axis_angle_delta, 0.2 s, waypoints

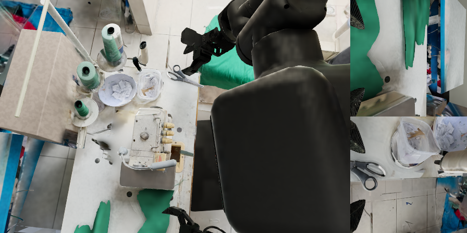R 128 -446 123, 52 -11 -85, -17 -99 2, 80. L 267 214 125, 80 -15 -58, -17 -99 2, 95. Camera 188 -2 1012, -1 -22 -98, -100 6 0

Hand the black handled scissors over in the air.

right position: -1.8 2.4 -2.5; rotation: 0.09 -0.04 -0.99 11.1; gripper: 6.8
